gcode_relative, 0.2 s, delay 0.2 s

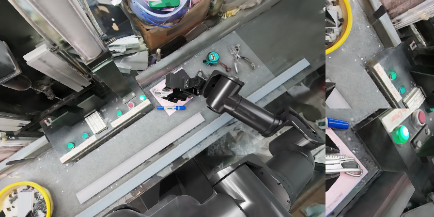R 375 -281 25, 42 53 -74, 78 -63 0, 30. L 265 355 212, 45 -29 -85, -55 -83 0, 83. Camera 199 -150 759, 16 -11 -98, -55 -83 0

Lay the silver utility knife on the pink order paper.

T1 G91 G1 X0.2 Y-0.8 Z-0.5 A-0.4 B0.0 C-0.3 S44.8
T2 G91 G1 X0.0 Y0.0 Z0.0 A0.0 B0.0 C0.0 S83.1
